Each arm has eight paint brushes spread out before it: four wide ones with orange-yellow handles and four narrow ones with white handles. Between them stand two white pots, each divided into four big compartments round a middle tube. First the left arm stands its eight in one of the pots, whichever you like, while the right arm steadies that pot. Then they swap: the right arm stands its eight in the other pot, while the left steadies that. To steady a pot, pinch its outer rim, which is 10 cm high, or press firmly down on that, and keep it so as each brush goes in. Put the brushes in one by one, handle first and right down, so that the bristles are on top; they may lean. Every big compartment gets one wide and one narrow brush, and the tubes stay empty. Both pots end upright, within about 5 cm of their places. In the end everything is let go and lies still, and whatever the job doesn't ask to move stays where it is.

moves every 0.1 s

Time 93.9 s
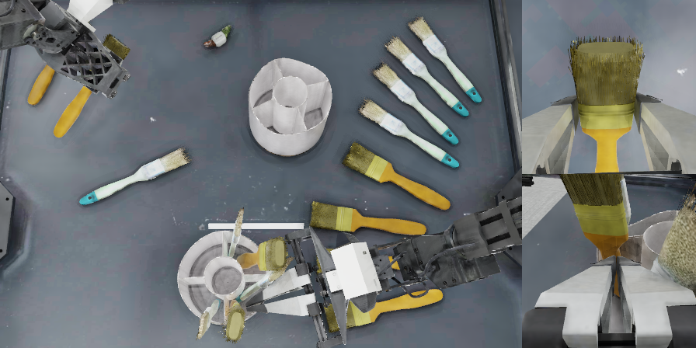C573 R496677257405513473473500596000 L440682343516596522576502435037

R511528503502500491500 L517477464513514487490
R511528503502500491500 L517478464512514486490
R511528503502500491500 L517479464511514486490
R511528503502500491500 L517479464510515485490
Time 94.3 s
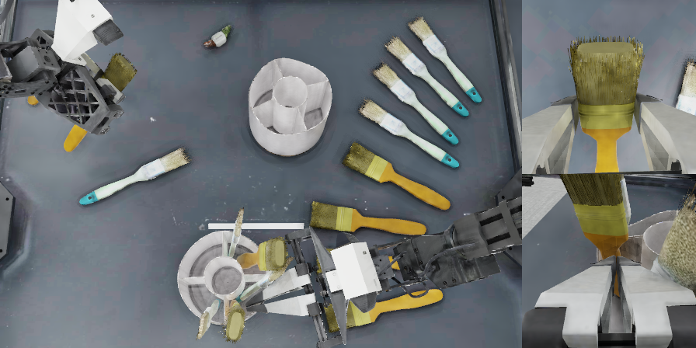C573 R496677257405513473473500596000 L446673331536588532564501423037

R511528503502500491500 L517479463509515485490
R511528503502500491500 L517480464507515484490
R511528503502500491500 L517480463506515484490
R511528503502500491500 L517480463505515484490
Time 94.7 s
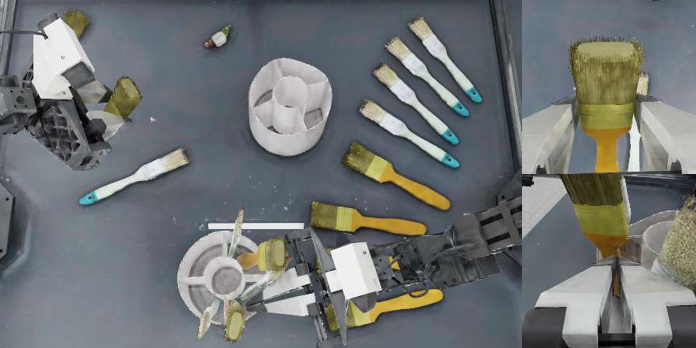C573 R496677257405513473473500596000 L452665319558575531550498413037

R511528503502500491500 L517480462504515484490
R511528503502500491500 L517481463503515483490
R511528503502500491500 L517481463502514483490
R511528503502500491500 L517481463501514483490
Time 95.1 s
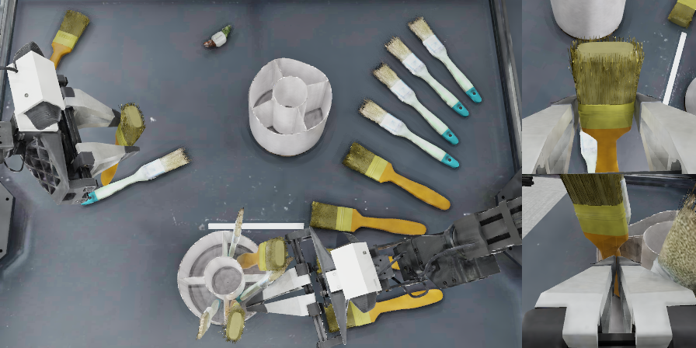C573 R496677257405513473473500596000 L458657306577560523534492406037

R511528503502500491500 L517480462501515483490
R511528503502500491500 L517481462500515483490
R511528503502500491500 L517481462499515483490
R511528503502500491500 L517482463498515483490
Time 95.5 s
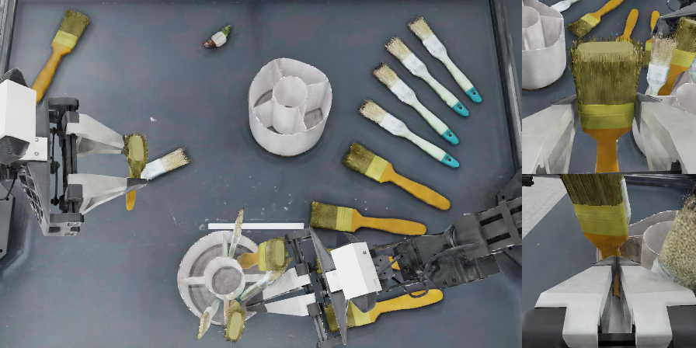C573 R496677257405513473473500596000 L464648294591541508515487402037

R511528503502500491500 L518483464497515483490
R510528504502500491500 L512491476498510489490
R511528503502500491500 L513495480498509491490
R511528503502500491500 L515496481498510491490
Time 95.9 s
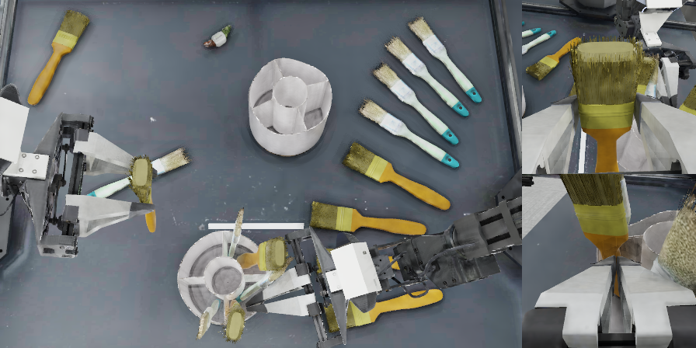C573 R496677257405513473473500596000 L468643287596527497502484401037

R511528503502500491500 L516497481498510491490
R510528504502500491500 L515498485499508492490
R511528503502500491500 L515499489499506493490
R511528503502500491500 L514500493499505494490
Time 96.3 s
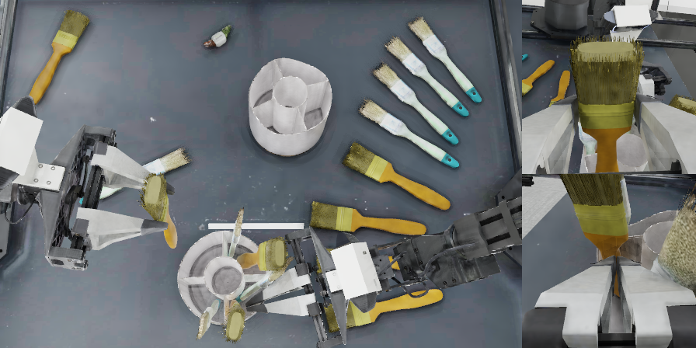C573 R496677257405513473473500596000 L474642282598516486489483402037

R511528503502500491500 L513499494499504495490
R511528503502500491500 L512498496499503495490
R511528503502500491500 L511498497499503496490
R511528503502500491500 L511497498499503496490
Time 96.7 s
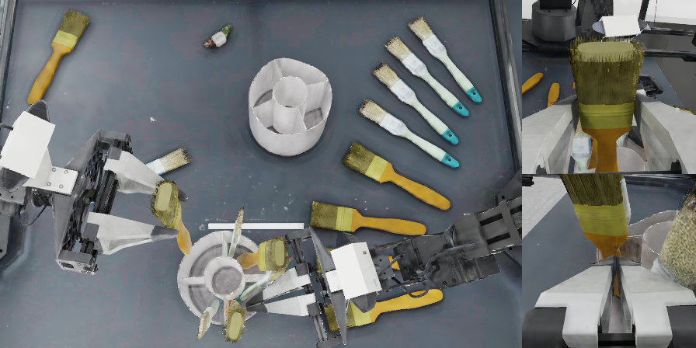C573 R496677257405513473473500596000 L477642280598511482484483403037

R511528503502500491500 L511497498499503496490
R511528503502500491500 L508498498499502497490
R511528503502500491500 L505499498
R511528503502500491500 L504499499
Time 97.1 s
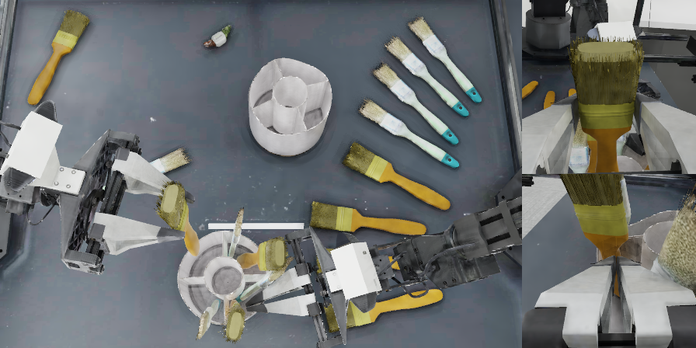C573 R496677257405513473473500596000 L479641280598509480482484403037

R511528503502500491500 L503499500
R510528504502500491500 L503499500
R511528503502500491500 L503499500
R511528503502500491500 L502500500
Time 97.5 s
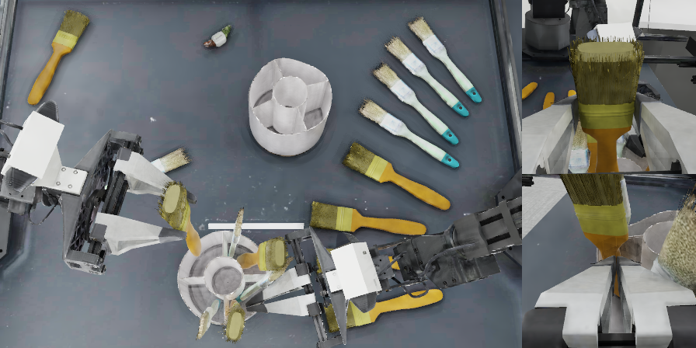C573 R496677257405513473473500596000 L479641279598508480482484403037

R511528503502500491500
R511528503502500491500
R511528503502500491500
R511528503502500491500
R511528503502500491500 L502515500
R511528503502500491500 L503530500
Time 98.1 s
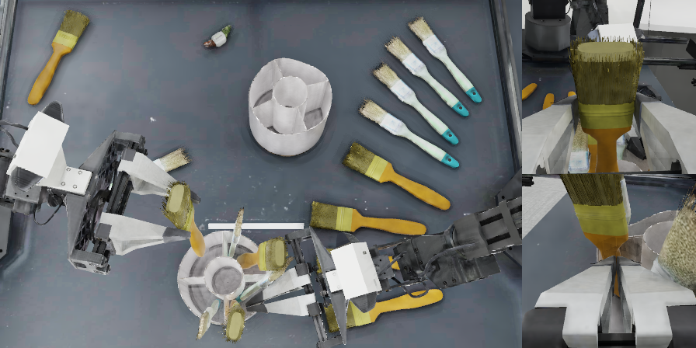C573 R496677257405513473473500596000 L480642280598508480482483403037

R511528503502500491500 L501526500
R511528503502500491500 L499530500
R511528503502500491500 L500538501
R511528503502500491500 L498531500
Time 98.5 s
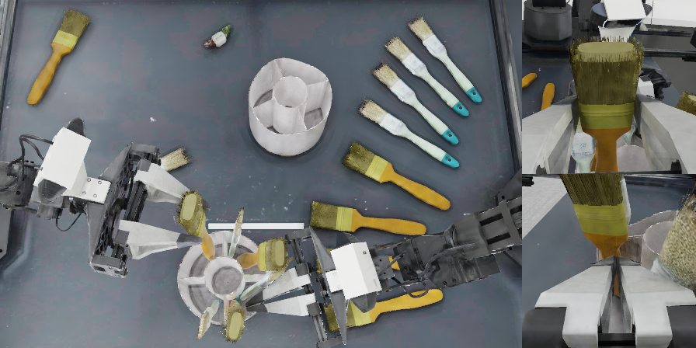C573 R496677257405513473473500596000 L482653280598507480481483403037

R511528503502500491500 L499528501
R511528503502500491500 L500528501501500503490
R511528503502500491500 L501529500501500503490
R511528503502500491500 L499519501
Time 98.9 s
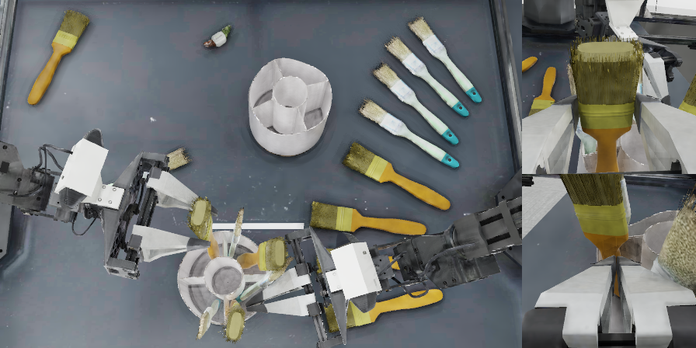C573 R496677257405513473473500596000 L484661280598509480482483403037

R511528503502500491500 L500515500501500502490
R511528503502500491500 L500514500
R511528503502500491500 L501513500502500502490
R511528503502500491500 L501510500
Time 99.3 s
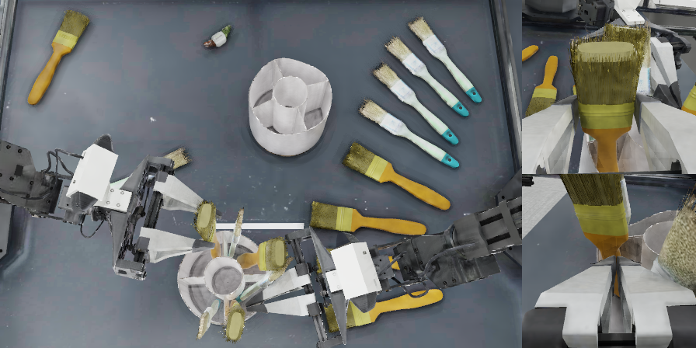C573 R496677257405513473473500596000 L485667280597511481483483403037

R511528503502500491500 L501509500
R511528503502500491500 L501508499501500501490
R511528503502500491500 L500508499
R511528503502500491500 L500508498501501502490
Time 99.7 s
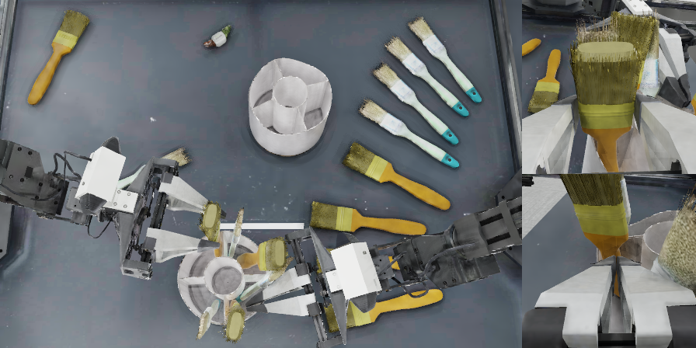C573 R496677257405513473473500596000 L486670281597513481484483403037

R511528503502500491500 L499505498
R511528503502500491500 L498502498
R511528503502500491500 L497501498
R511528503502500491500 L497501499
R511528503502500491500 L497501499
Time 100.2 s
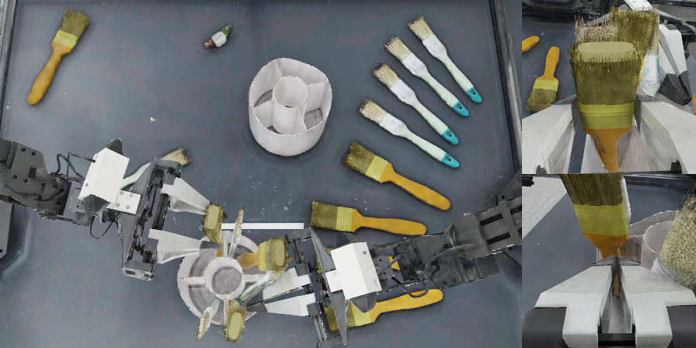C573 R496677257405513473473500596000 L486670280597513481483483403037

R511528503502500491500 L498501499
R511528503502500491500 L498501499
R511528503502500491500 L498501499
R511528503502500491500 L498500499
R511528503502500491500 L498500499
R511528503502500491500
R511528503502500491500
R511528503502500491500
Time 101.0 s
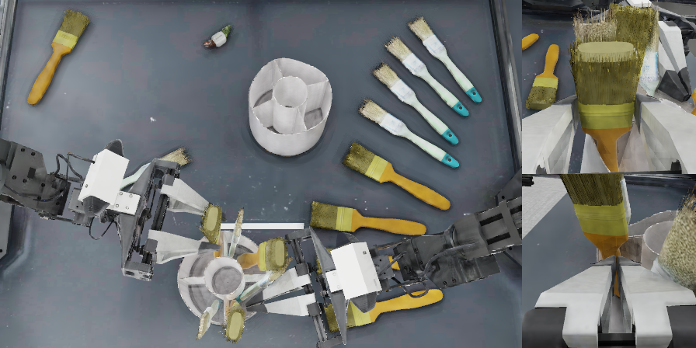C573 R496677257405513473473500596000 L486671280597514481483483403037

R511528503502500491500
R511528503502500491500
R511528503502500491500 L500499501500500499514
R511528503502500491500 L500499500500500500510
R511528503502500491500 L500499500500500500508
R511528503502500491500
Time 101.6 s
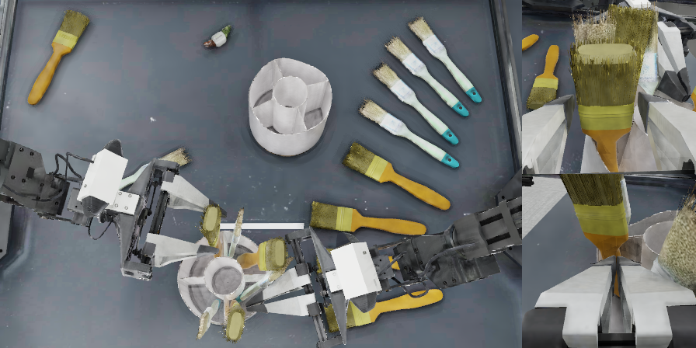C573 R496677257405513473473500596000 L485671280597514481483484403046

R511528503502500491500
R511528503502500491500
R511528503502500491500 L486497503500499501500
R511528503502500491500 L471494506500499503500
R511528503502500491500 L476495506
